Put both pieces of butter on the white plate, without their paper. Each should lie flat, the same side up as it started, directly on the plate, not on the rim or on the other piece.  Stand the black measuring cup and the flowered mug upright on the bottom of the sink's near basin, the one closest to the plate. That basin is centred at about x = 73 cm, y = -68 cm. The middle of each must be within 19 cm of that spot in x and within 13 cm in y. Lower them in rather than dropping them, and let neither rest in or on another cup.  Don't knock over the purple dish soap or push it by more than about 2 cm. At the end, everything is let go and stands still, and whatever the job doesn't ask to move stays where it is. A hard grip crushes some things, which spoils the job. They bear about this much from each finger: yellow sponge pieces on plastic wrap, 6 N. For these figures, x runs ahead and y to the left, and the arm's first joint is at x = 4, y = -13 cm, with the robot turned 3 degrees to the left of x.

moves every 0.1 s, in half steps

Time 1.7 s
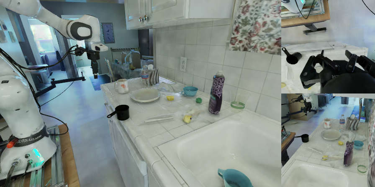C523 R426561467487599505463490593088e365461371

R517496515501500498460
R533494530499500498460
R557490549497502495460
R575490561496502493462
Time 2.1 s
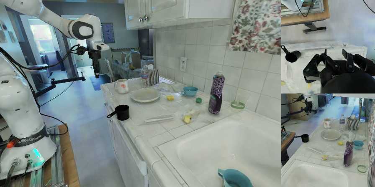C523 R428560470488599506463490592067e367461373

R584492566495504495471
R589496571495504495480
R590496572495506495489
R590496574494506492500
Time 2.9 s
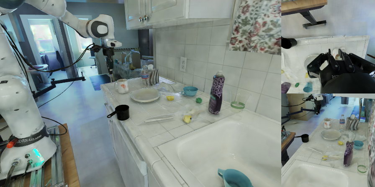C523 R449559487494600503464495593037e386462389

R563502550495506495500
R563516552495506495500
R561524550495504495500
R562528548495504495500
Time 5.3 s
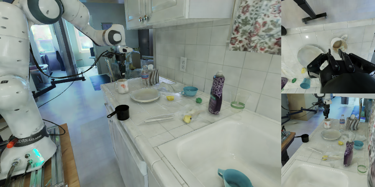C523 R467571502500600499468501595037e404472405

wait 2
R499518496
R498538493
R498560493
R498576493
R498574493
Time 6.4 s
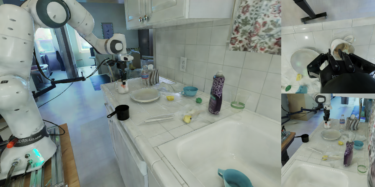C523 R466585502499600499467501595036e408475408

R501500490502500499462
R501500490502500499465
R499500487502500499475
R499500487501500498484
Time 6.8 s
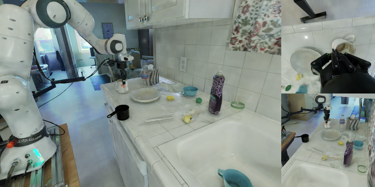C523 R467585502499600500468500595008e408475408

R497498489501500498491
R496498491500500500492
R496498491500500500492
R498498493
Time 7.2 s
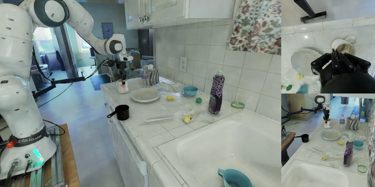C523 R466585501500600500468500595007e407474407

hold
hold
hold
R499482504
R499464504
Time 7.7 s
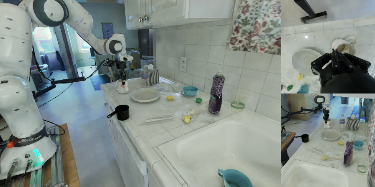C523 R467585501500600500468500595007e407474407

R499442504
R497420503
R497430505
R498446508
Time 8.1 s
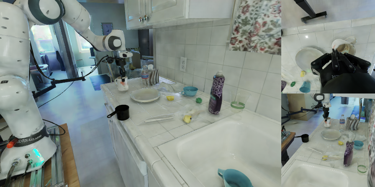C523 R467578500501600500469500595007e405472405

R498466508
R497482510
R499486510
R499486510
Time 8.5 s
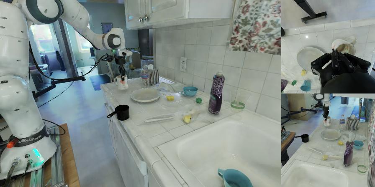C523 R466577500501600500468501595007e404471404

R501488513
R501490511
R501496511
R502502507
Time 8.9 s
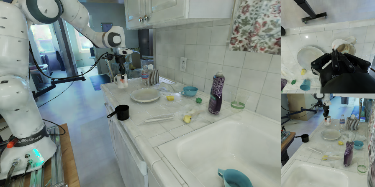C523 R466574501500600500468500595007e404471405

R501506504
R501506502
R499504502
hold
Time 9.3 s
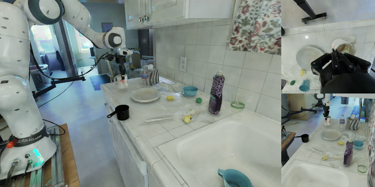C523 R466575501500600500468500595007e405472405

hold
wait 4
R514490473
R529478448
R530476444
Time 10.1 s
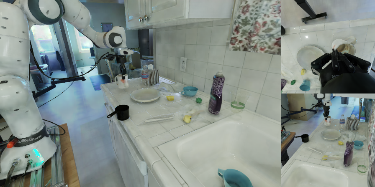C523 R469574500500600500468500595007e405472404

R534470426
R533470416
R532468405
R522474417
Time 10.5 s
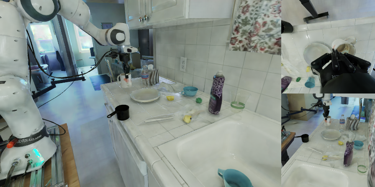C523 R475571492499600500468500595007e404470401

R523476415500498500493
R523478413
R527476406
R522480419
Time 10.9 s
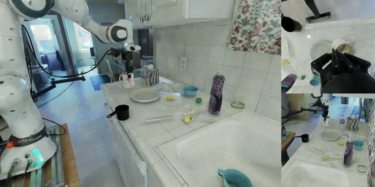C523 R481567480499600500467500594007e402468396

R525480416501498498493
R525482414
R529480406
R521484421
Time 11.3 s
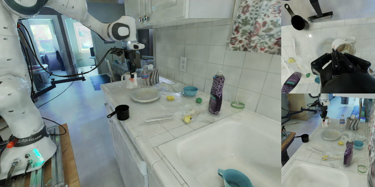C523 R487564469500600500466500594007e401466393

R524484417500498500493
R525486416
R531484409
R523488423
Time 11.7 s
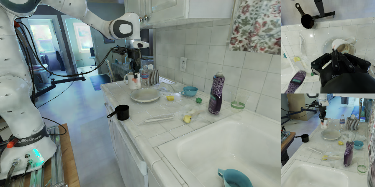C523 R493562458500600500466500594007e400465390

R525488422500498500493
R526490420
R532488413
R525490424500498500493
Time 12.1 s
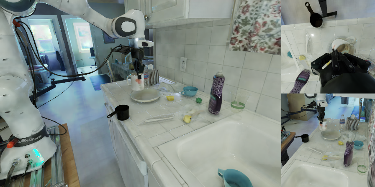C523 R499561448500600499465501594007e400465388

R527490422
R529490421502496501493
R533490416
R527492429
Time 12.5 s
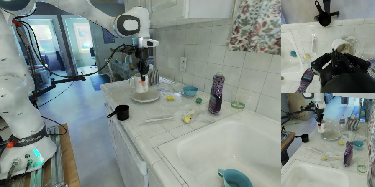C523 R505560437500600499464501593007e400465385

R532492428
R534492426500496500493
R540490420
R537492433
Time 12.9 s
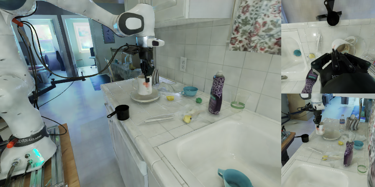C523 R510559426500600499463501593007e401465384

R541496432
R545500431500498500493
R551502425
R544504435502496501493
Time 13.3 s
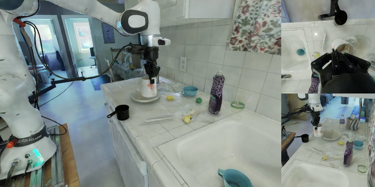C523 R516558416501600499462501592007e403465382

R547506432
R550506430
R554506423500496500493
R546506438
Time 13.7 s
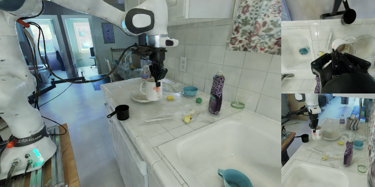C523 R522559405501600500460501592007e407466381

R549508434
R551508433
R556510424499496502493
R548508436
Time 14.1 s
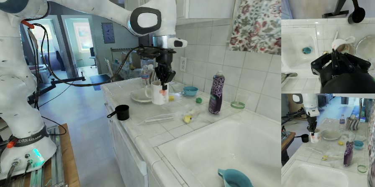C523 R528560395501600499459501591007e411468380

R551510433
R552512431499496502493
R558512424
R549512434
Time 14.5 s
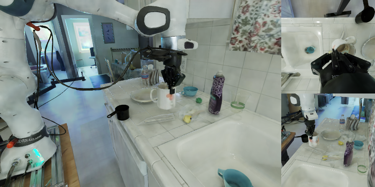C523 R534561385501600499458501591007e416471379

R551514433502498501493
R554514430500496500493
R558516422
R549514434
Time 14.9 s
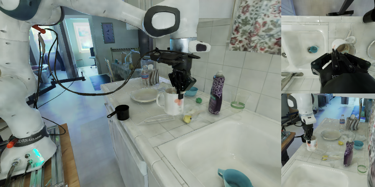C523 R541562374501600499457501590007e422474377

R551516433500496500493
R554518432
R558520422
R551518435
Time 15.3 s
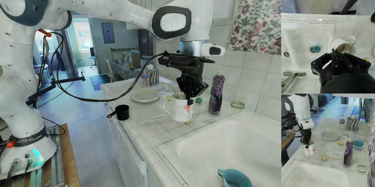C523 R547564365501600500455501590007e428479374

R552522431499496502493
R554526430
R560528423
R553524435
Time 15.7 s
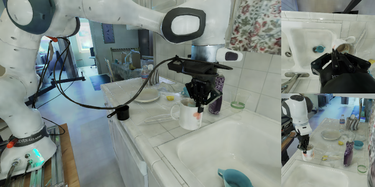C523 R553567355500600500454500589007e435485371

R553532433500496500493
R555538434
R558544429
R550538439
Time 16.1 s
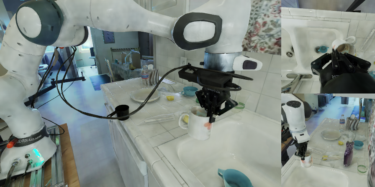C523 R559572345500600500453500588007e441493367

R547552446498496499493
R543566454
R543578456
R536564466
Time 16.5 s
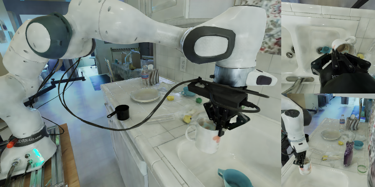C523 R563579339500600500452500588007e446501364

R528572479
R520578493
R516588502
R514576502
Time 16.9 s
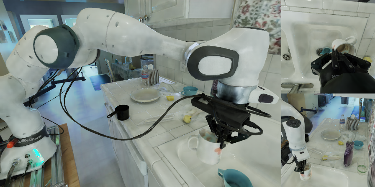C523 R565592337499600500452499588007e450509363

R510582503
R506588502
R503596503
R503580503
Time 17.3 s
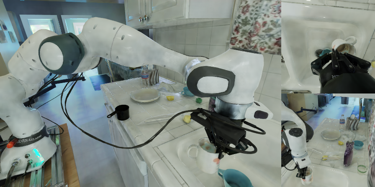C523 R566604338499600500452499588007e452513363

R503584503
R503586503499500498493
R503594503
R502580501
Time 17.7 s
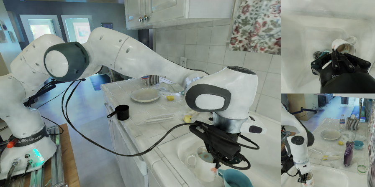C523 R566616338498600500452499588007e453518363

R504582501
R504576499
R506570500
R506564500
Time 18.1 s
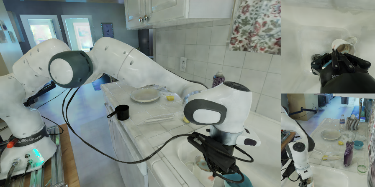C523 R565627339498600500452499588007e455523363

R509554498
R511536499
R513530497
R513526497
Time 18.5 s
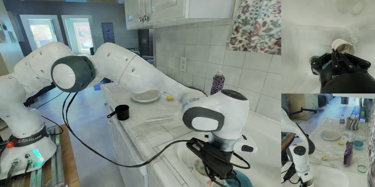C523 R565632339498600500452499588007e455526362

R513526497
R511528497
R511528497
R511530497
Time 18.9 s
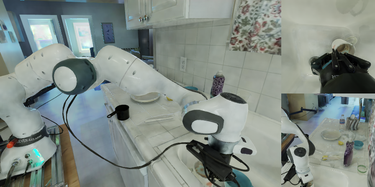C523 R565635339498600500452499587007e456528362

R511526497
R511520497
R511514497
R511510497501500496521
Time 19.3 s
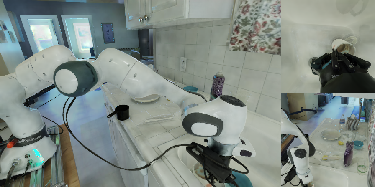C523 R565637339498600500451499587007e456530362

R511508497501500496521
R509508496501500496519
R503512497501500498511
R498514499
